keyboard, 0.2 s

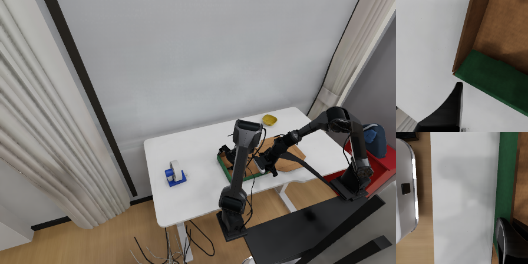R 348 921 652, -16 99 1, -33 -6 94, 3. L 142 912 721, -42 86 28, 51 48 -71, 86. Camera 961, 0 69 73, 100 1 0

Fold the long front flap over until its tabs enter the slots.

R> d1 x3 L> a6 f1 s6 i1 q13 l2 x5
